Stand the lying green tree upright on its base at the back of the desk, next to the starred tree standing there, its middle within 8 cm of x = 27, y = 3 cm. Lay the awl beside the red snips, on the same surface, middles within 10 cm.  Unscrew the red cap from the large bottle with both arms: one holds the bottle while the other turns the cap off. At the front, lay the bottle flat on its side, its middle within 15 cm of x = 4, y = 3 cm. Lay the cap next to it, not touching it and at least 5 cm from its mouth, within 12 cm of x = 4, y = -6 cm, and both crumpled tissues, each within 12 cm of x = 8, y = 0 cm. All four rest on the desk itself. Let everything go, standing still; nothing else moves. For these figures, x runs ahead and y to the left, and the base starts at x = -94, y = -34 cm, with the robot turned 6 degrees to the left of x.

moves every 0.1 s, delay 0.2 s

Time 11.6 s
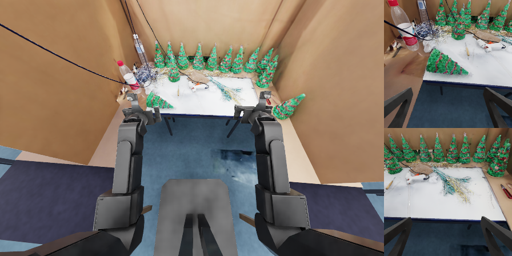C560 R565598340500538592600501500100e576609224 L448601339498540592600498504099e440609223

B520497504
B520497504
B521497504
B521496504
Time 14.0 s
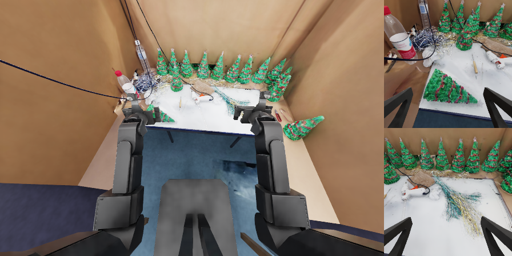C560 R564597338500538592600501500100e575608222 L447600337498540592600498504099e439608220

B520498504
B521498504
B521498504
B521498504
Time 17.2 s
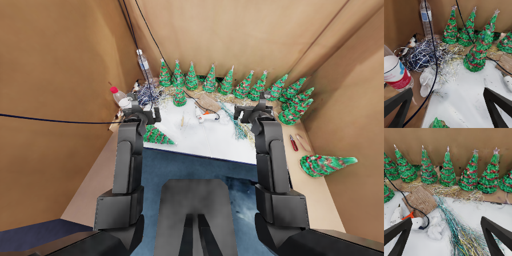C560 R564597339500538592600501500100e575608224 L447600339498540592600498504099e439608222

B521499504
B521499504
B521499504
B516499502
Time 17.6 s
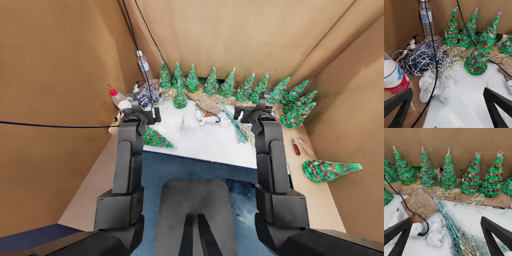C560 R563597339499538592600501500100e574608223 L446600338497540591600498504099e439608221

B511499501
B506500501
hold
hold
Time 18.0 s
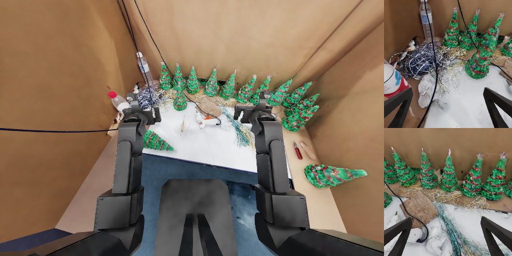C561 R565596335499538592600501500100e575607219 L448599334497540592600498504099e440607217

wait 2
R497501500500498498500 L501501494
R494502500500496495500 L501502488500501500500
R488506500501491489493 L503506473499503500494
R483510500501487484493 L502509462498504501494
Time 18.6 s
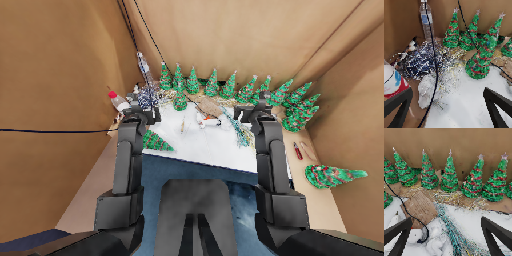C561 R563596334498538593600500502100e577607219 L448599332498540592600498504099e440607213

R480517499499484479489 L499512450497504502490
R477519498499482477494 L495512444498505502494
R474518499499481477490 L490513439498505503490
R476517500500482477494 L488515439497505503494
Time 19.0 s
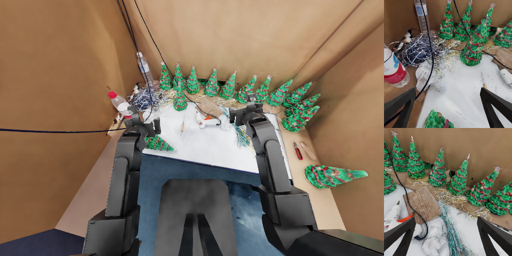C561 R553600334488537592594474523086e584605221 L451605315504542591600496497087e438602197

R476514502501481477489 L488515441497506503493
R476514502501481477493 L487515442497507503500
R477515502501482477489 L487514448496506503500
R476515502501481477494 L488513456497505503500
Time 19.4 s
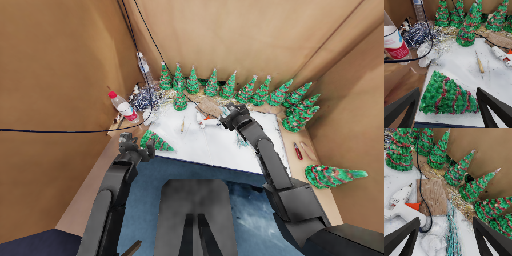C561 R542606334477542588572447545072e592602227 L448611292511544589599497489077e432591174

R476515501501481477490 L493506471499503502500
R479514502502482476493 L492506480498502502500
R478514501502481477489 L494502490
R477515501501481477494 L494501496
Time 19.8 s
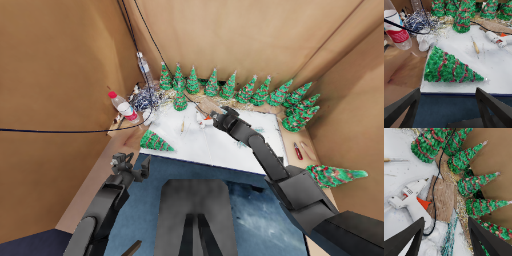C561 R531611334469549581538428558058e597598239 L446615279514546588599498485077e428581162

R479516502501482476490 L496499499
R478515502502482477493 L496499499
R478515502502482477489 L496499499
R478516502501482477494 L496499499
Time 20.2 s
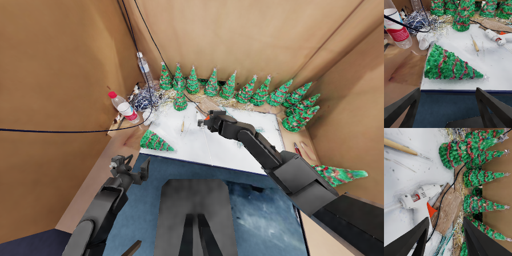C561 R520616334465558574497421561045e598593253 L446615279514546588599499485077e428579161

R476514503501482477490 L497500498
R472512502501481478494 L499500498
R469512501502481479493
R472514502502481478500
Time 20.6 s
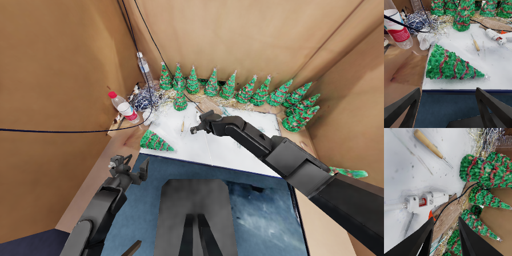C561 R510623334467568565456428554031e593587269 L445615278514546587599500485077e427579161

R473515501501481477500
R473513503502482477500
R472512503502482478500
R473514502502481478500
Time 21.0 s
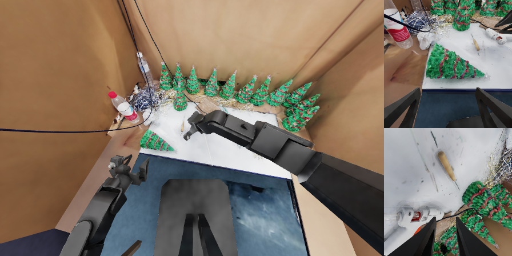C561 R499628333473576559424446536028e581579285 L445615278514547587599500484077e427579161

R478513503502483479500
R482512505502486480500
R488508505502490486500
R493505505502494491500
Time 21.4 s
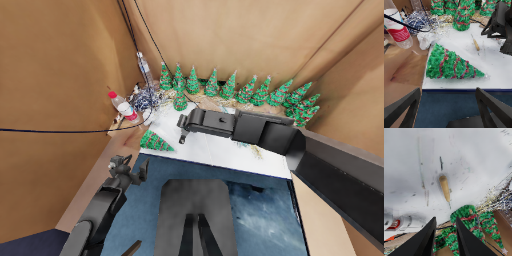C561 R489633333481582554406469514028e567570296 L445615278514547587599500484077e427579161

R501502505502498495500
R502501504
R501499503
R500499503
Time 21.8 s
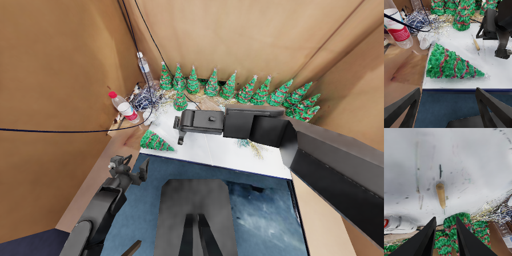C561 R487635333485583554403476509028e560566299 L445615278514547587599500484077e427579161

R500499502
R500498503
R500498502
R501498502
hold
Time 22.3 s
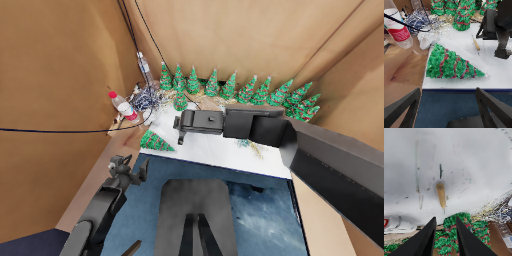C561 R487635333485583554403477509028e560566299 L445615278514547587599500484077e427579161

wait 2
R500502500
R500505500
R501506500
R500507499
R500508498
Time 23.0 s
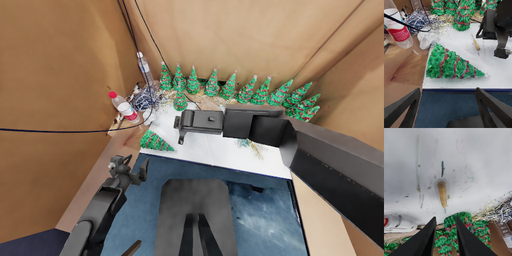C561 R487636334486582555403478509028e559566299 L445615278514547587599500484077e427579161

R500509498
R500510497
R500512496
R500511495
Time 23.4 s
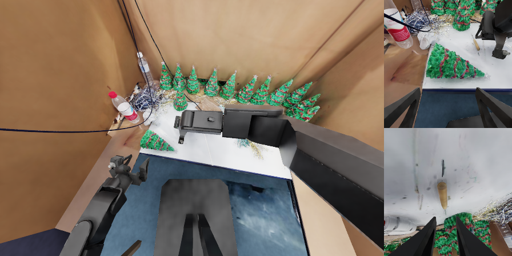C561 R487637336486582556403477508028e559566299 L445615278514547587599500484077e427579161

R500511496
R499511497
R500509496
R500510496
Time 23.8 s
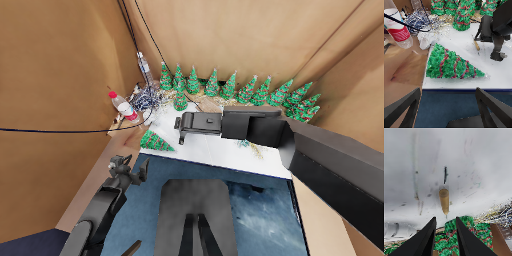C561 R487640336486582556403477508028e558567299 L445615278514547587599500484077e427579161

R500510497
R501510497
R500510496
R499510497
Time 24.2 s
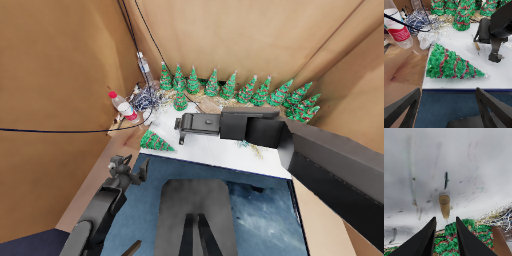C561 R487642336486582556403477509028e557567299 L445615278514547587599500484077e427579161

R499508496
R500505496
R500504495
R500504495
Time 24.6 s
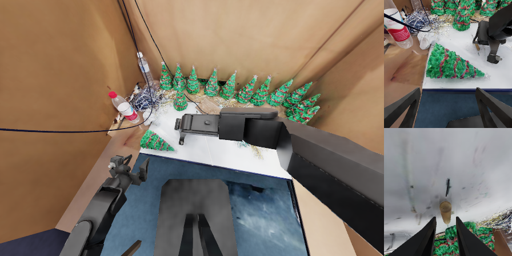C561 R487644337486582556403478509028e556568298 L445615278514547587599500484077e427579161

R500503496499499500495
R500500500500500500495
R500500500500500500490
R500500500500500500490
R500500500500500500490
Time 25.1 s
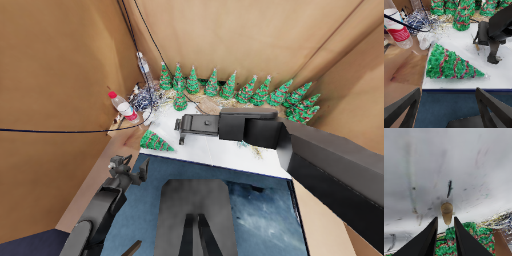C561 R487644337486582555403478508022e556568298 L445615278514547587599500484077e427579161

R500499500500500500492
R500499499500500500494
R499499499500500500495
R499499499500500500495
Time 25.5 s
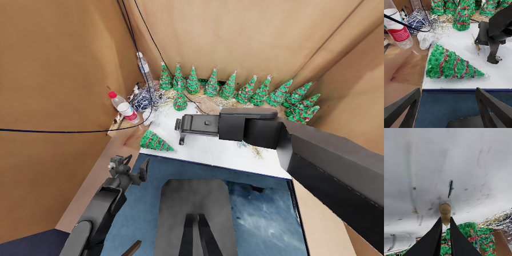C561 R487644337486582555403478508010e556568298 L445615278514547587599500484077e427579161

R499499499500500500495
R499499499500500500505
hold
hold
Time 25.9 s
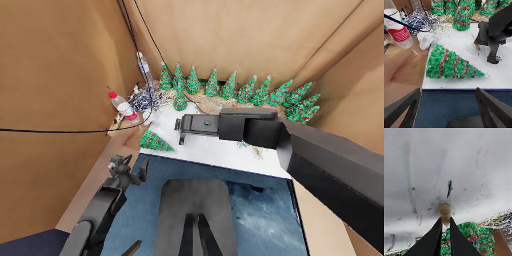C561 R487644337486582555403478508010e556568298 L445615278514547587599500484077e427579161

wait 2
R501494498499500501500
R502488496498500502500
R516477496499501501500
R532470497499503500500
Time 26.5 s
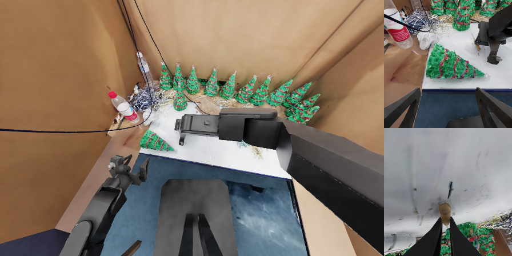C561 R486643335485582555403478508010e558568298 L445615278514547587599500484077e427579161

R543473502500505500500
R540478502500504500500
R537484497499504500500
R525489499
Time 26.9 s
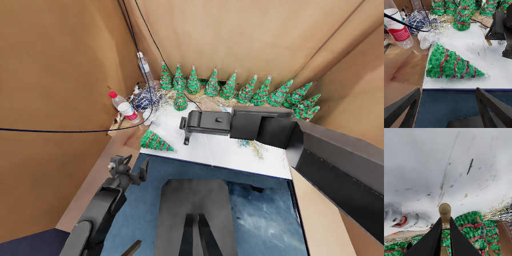C561 R498635333489583554403479513010e568566298 L445615278514547587599500484077e427579161

R528491500500503501500
R534493497499503499500
R546494496498505498500
R532497497499504499500
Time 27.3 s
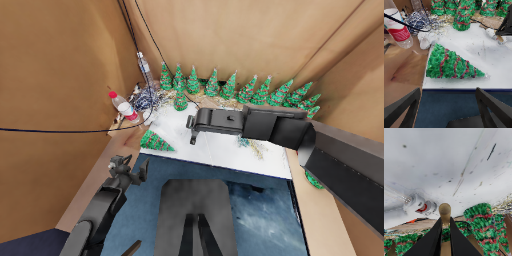C561 R508631332491583555403480515010e578566297 L445615278514547587599500484077e427579161

R529497495499503500500
R534496494498503500500e529488495
R546496495498505499500e536485493
R536495502501504497500
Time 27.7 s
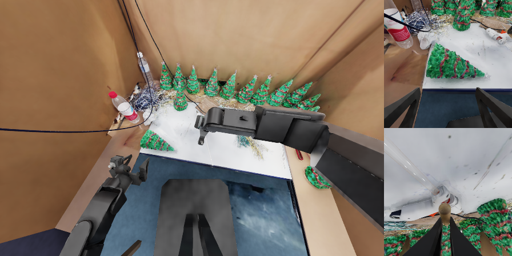C561 R519631329494585552404481520010e587565294 L445615278514547587599500485077e427579161

R530494500500503498500
R531495496499503499500
R545496495499505498500
R535497498499504498500
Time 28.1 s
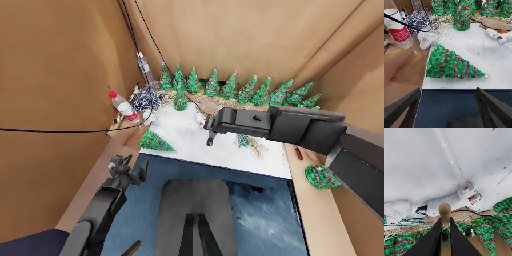C561 R531631328498585553404483523010e596562292 L445615278514547587599500485077e427579161

R530497496499504499500e521486494
R533497493498504499500e523485493
R547496495499505496500
R537495500500505497500
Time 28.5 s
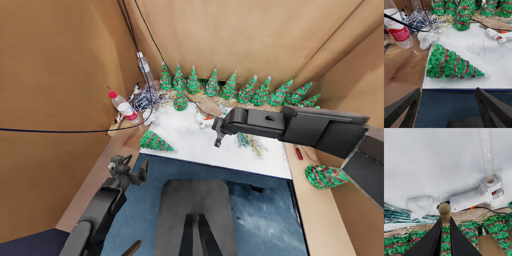C561 R542631326501586551405485529010e604559289 L445615278514547587599500485077e427579161

R530496498499504498500
R534497495499504497500
R545497493498506496500
R534498495498505497500
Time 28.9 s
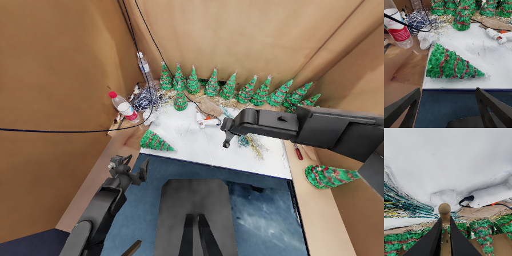C561 R554630325508586550406489533010e611556285 L445615278514547587599500484077e427579161

R530498495498505498500e516484494
R534498494498505498500e517483492
R549496496499506494500
R537495499500505496500
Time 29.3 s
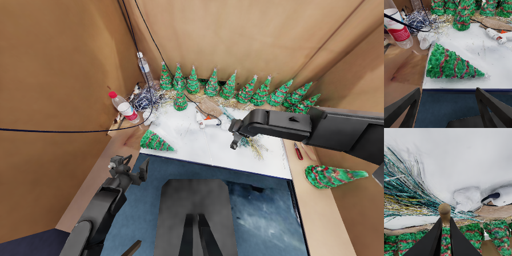C561 R563631323512588547408492539010e617553282 L445615278514547587599500484077e427579161

R531497497500504497500
R536497496499505496500
R548497494498507495500
R535497497499505496500
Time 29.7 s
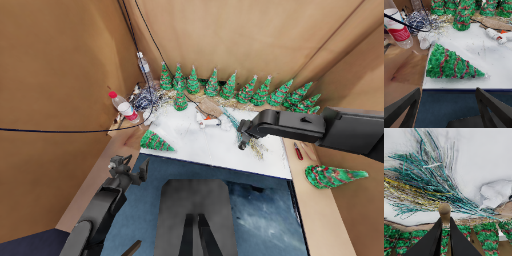C561 R575631321519587545410496544010e622549278 L445615278514547587599500484077e427579161

R534496498500505496500
R538496498500506496500
R551497496499508494500
R540497498499506495500
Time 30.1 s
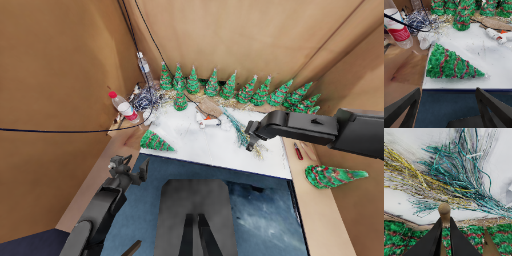C561 R587632318524588541413500550010e627545274 L445615278514547587599500484077e427579161

R536496498499505495500
R539495498499506495500
R550496496499508494500
R540496498500506495500
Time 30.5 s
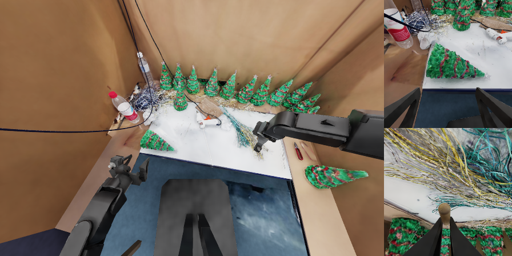C561 R599632316531588537417506555010e631542271 L445615278514547587599500484077e427579161

R537496497500506496500
R539496497499506496500
R551495495499507494500
R540495497500506495500
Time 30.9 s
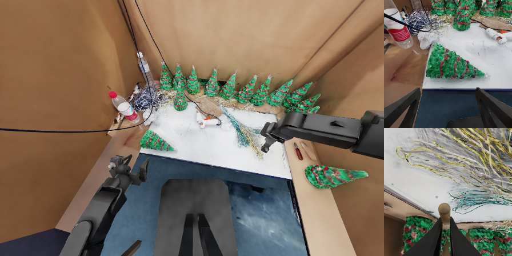C561 R608633315535587534420510559010e633540268 L445615278514547587599500484077e427579161

R538497496499506495500
R539499495499506496500
R550498493499508494500
R541496494500506495500
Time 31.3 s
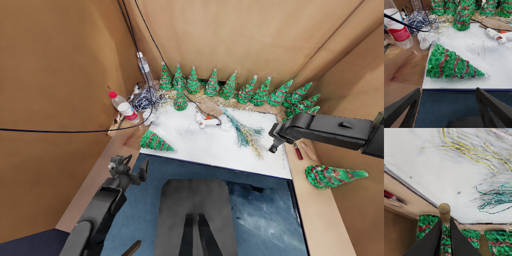C561 R621634313541586529424514564010e635537265 L445615278514547587599500484077e427579161

R535501495500505496500
R531506494499505497500
R535507493499505496500
R531507492499504496500
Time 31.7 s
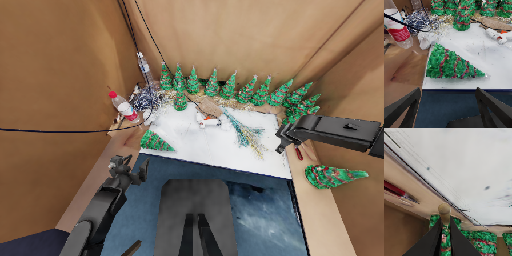C561 R632635312546585527429517568010e636536264 L445615278514547587599500484077e427579161

R525508492499504497500
R519508494499503498500
R514507495499502498500
R511506497
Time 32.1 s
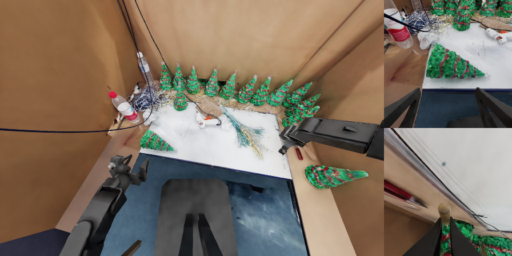C561 R639639311548584525432519570010e636537264 L445615278514547587599500484077e427579161

R507506498
R506505498
R505506499
R504507499
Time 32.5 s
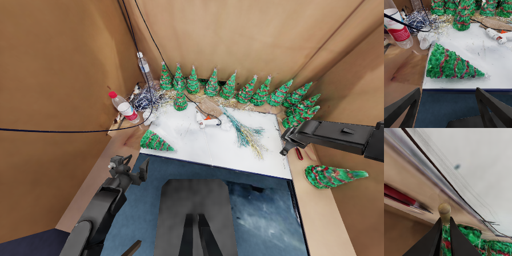C561 R642642310550583524433520571010e636539264 L445615278514547587599500484077e427579161

R502505499
R502501500500501499514
R503500500500501499512
R502500500500501500508
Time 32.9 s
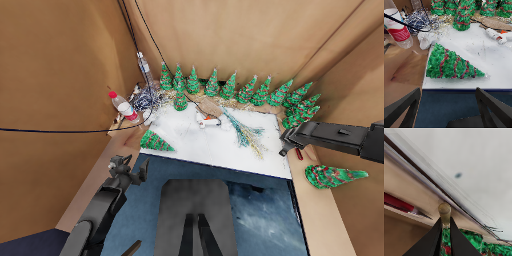C561 R642643310550583524433520571014e635540264 L445615278514547587599500484077e427579161

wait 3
R502500500
R502500500
R502500499
R502500500
R502500500
R502500499
R502500499
R502500500
R501496499
R500492498
R492480498
R484469498500502502500
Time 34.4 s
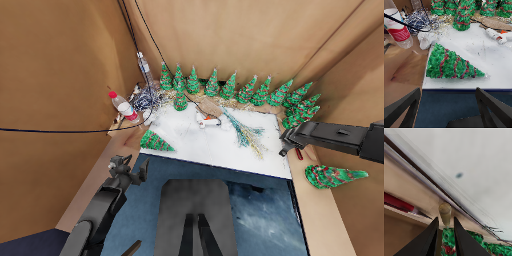C561 R642643309551583523433521571021e636539264 L445615278514547587599500484077e427579161

R471462500500505506500
R460461502500507509500
R443472502500509513510
R436481502500512515510
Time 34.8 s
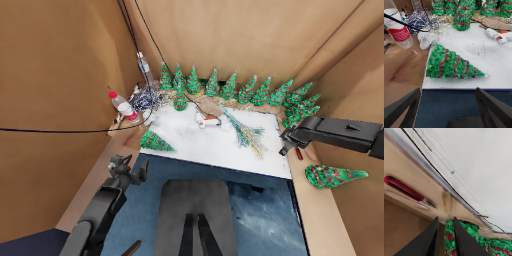C561 R634635306549585517436522574021e637537263 L445615278514547587599500484077e427579161

R432493502499513516513
R427502499497512518508
R431503499497513517511
R437503500497515516508
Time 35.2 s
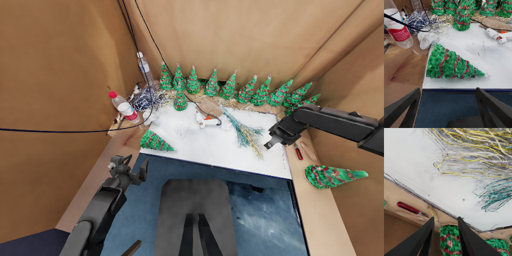C561 R604629304529596505449511585038e635542263 L445615278514547587599500484077e427579161

R437505499496515516512e485515514
R436505498496515516508e484516514
R436505496495514515511
R435505495495514516508
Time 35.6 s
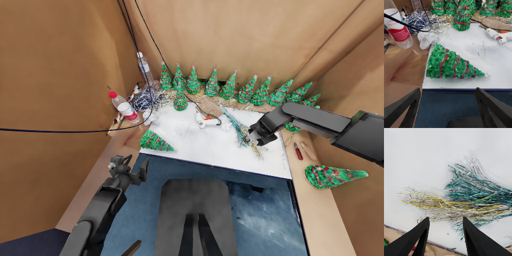C561 R576630303505600496467505594052e629551268 L445615278514547587599500484077e427579161

R434506494495514516511
R434504494495514516508
R432502495495514517511
R431502495495514518508
